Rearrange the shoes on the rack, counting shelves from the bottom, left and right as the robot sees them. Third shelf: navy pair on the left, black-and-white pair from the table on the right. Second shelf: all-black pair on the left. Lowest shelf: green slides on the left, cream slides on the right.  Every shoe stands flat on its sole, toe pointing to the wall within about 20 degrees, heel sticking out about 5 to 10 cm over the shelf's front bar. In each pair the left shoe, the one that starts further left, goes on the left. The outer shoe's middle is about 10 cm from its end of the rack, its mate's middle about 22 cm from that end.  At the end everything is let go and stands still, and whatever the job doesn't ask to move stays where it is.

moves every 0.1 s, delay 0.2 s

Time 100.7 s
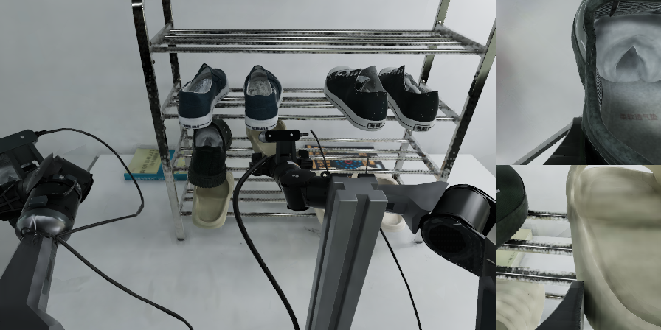C534 R511607427489527596599499511082 L392593373430548553561502579076

R505493496
R505493496
R504493497
R504494498
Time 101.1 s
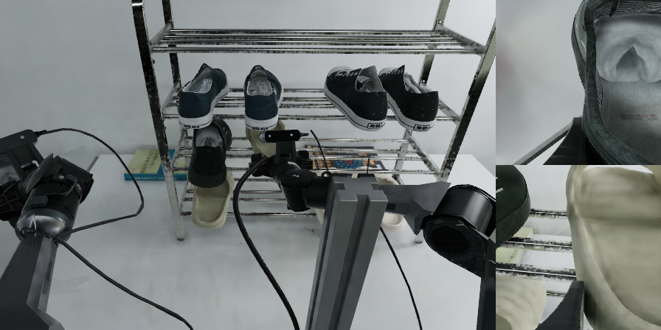C534 R511607426489528596599499512082 L392593373430548553561502579076

R502495498
R501498499
hold
hold
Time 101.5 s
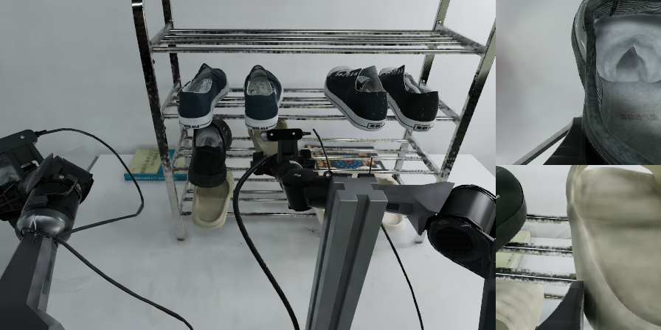C534 R512606426490527596599499510082 L392593373430548553561502579076

hold
R502495489503499501490
R504491478505498501490
R506489463507496501490
R507489453508494501490
R507494440506492501490
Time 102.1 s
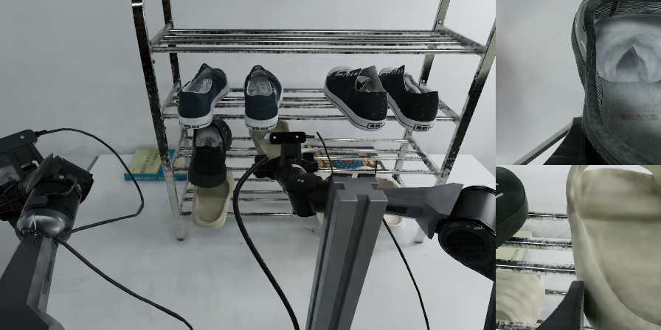C534 R513605421489525596599501511082 L392593373430548553561502579076

R506498433504490501490
R506500427502489500490
R507499425502488500490
R509500426501487500490
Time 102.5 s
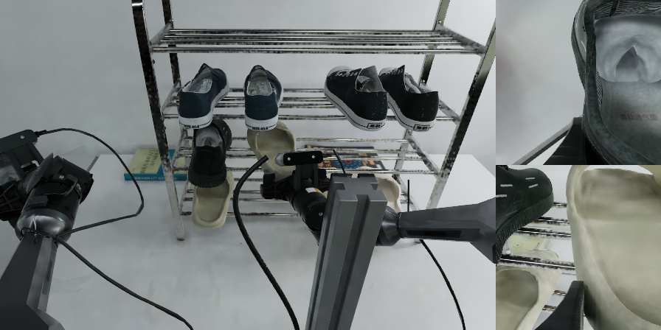C534 R515603400479520596598501521082 L392593373430548553561502579076

R511503428500488500490
R511510438499490500490
R510516447498491499490
R507526461496493497490
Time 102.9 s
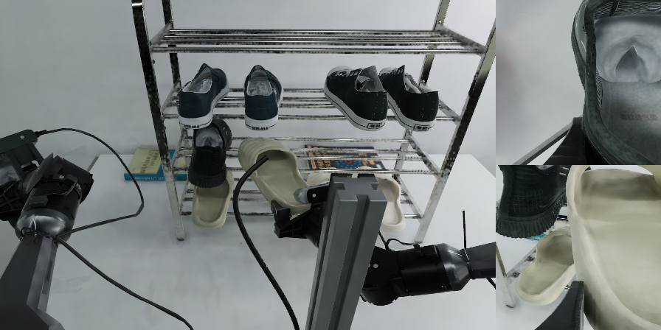C534 R517602374463518591593503537082 L392593373430548553561502579076

R505533472494496497490
R501539486494500496490
R498542496494503496490
R493544512496507496490
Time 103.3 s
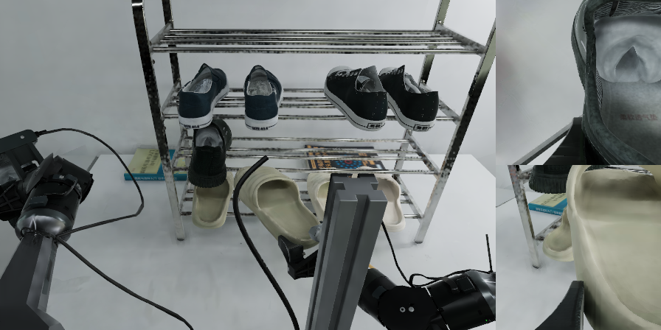C534 R519609360456523587590503544082 L392593373430548553561502579076

R491545523498510496490
R487543543500514497490
R483541556502516498490
R480531568504516500490
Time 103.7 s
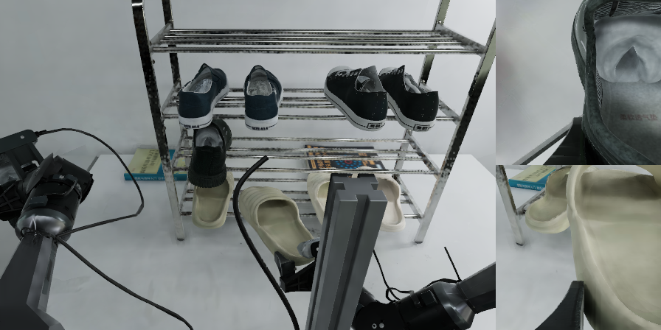C534 R518623364465529589593502536082 L392593373430548553561502579076

R480524573506516500490
R480515572506514501490
R480509569506513500490
R479507558504509500490
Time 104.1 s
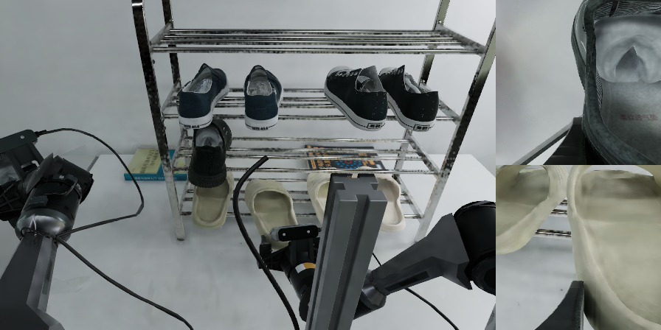C534 R513633386484526595599501517082 L392593373430548553561502579076

R479508548502506499490
R482514534500503498490
R485520524
R492525514
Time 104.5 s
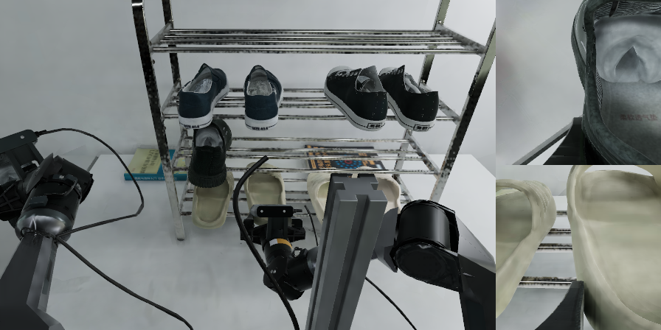C534 R506636404494523597600503505082 L392593373430548553561502579076

R496528510
R498520507
R498511505
R499504504
